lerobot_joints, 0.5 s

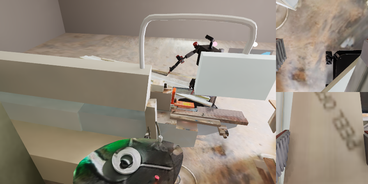R joints 140 -78 -131 -94 7 120 76, 431 -312 166, 38 -38 -84, -71 -71 0, 58. L joints -107 -84 107 -132 -8 130 -22, 391 401 230, 29 -1 -96, 0 -100 1, 70. Camera 1347 2086 1412, -13 -83 -55, -99 16 0
{"right_j1.pos": 139.7, "right_j2.pos": -77.9, "right_j3.pos": -131.3, "right_j4.pos": -94.2, "right_j5.pos": 7.2, "right_j6.pos": 119.6, "right_j7.pos": 75.8, "right_grip.pos": 83, "left_j1.pos": -107.0, "left_j2.pos": -83.8, "left_j3.pos": 107.0, "left_j4.pos": -132.3, "left_j5.pos": -8.3, "left_j6.pos": 130.2, "left_j7.pos": -22.2, "left_grip.pos": 100}

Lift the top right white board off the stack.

{"right_j1.pos": 139.9, "right_j2.pos": -82.0, "right_j3.pos": -132.1, "right_j4.pos": -94.3, "right_j5.pos": 6.0, "right_j6.pos": 122.9, "right_j7.pos": 77.9, "right_grip.pos": 25, "left_j1.pos": -108.0, "left_j2.pos": -83.9, "left_j3.pos": 107.0, "left_j4.pos": -132.2, "left_j5.pos": -8.7, "left_j6.pos": 131.1, "left_j7.pos": -22.3, "left_grip.pos": 100}
